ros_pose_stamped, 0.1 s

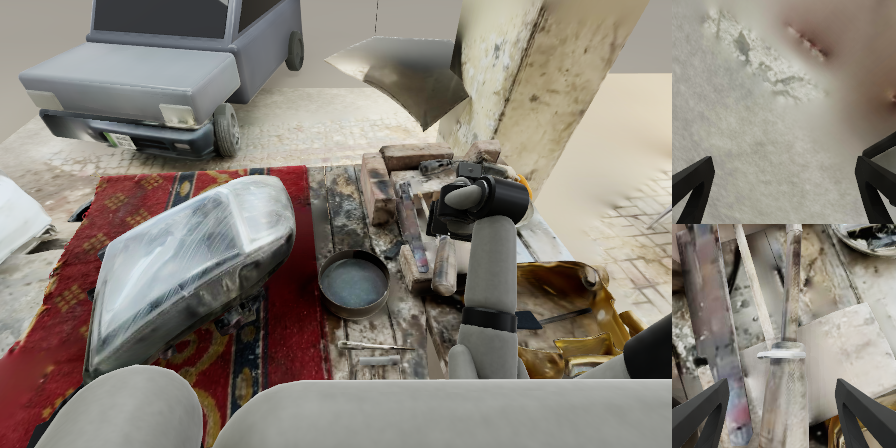R 532 -181 156, 54 -13 -83, -24 -97 0, 68. L -1 541 -101, -21 33 -92, 59 -70 -39, 89. Base. Camera 63 58 661, 69 1 -72, 0 -100 -1
right_pose: {position: {x: 0.5321, y: -0.1805, z: 0.1557}, orientation: {x: 0.950, y: -0.114, z: 0.289, w: 0.034}}
right_gripper: {position: 0.0678}
left_pose: {position: {x: -0.0010, y: 0.5412, z: -0.1013}, orientation: {x: -0.922, y: -0.330, z: 0.045, w: 0.196}}
left_gripper: {position: 0.0892}
base: {forward: 0.0000, left: 0.0000, turn_left: 0.000}

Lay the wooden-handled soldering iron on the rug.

right_pose: {position: {x: 0.5209, y: -0.1834, z: 0.1399}, orientation: {x: 0.954, y: -0.122, z: 0.263, w: 0.077}}
right_gripper: {position: 0.0560}
base: {forward: 0.0000, left: 0.0000, turn_left: -0.001}
